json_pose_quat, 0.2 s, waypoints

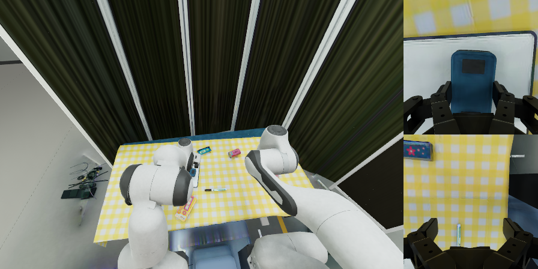R 337 -246 301, 0 -2 -100, -100 -1 0, 85. L 522 129 51, 1 1 -100, -98 21 -1, 50. Camera -47 64 1071, 66 -4 -75, -8 -100 -2
{"right": {"position": [0.337, -0.246, 0.301], "rotation": [0.009, 0.711, -0.703, 0.008], "gripper": 0.085}, "left": {"position": [0.522, 0.129, 0.051], "rotation": [0.009, -0.627, 0.779, 0.000], "gripper": 0.050}}

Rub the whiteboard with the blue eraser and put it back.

{"left": {"position": [0.480, 0.109, 0.072], "rotation": [0.004, -0.571, 0.821, -0.001], "gripper": 0.012}}
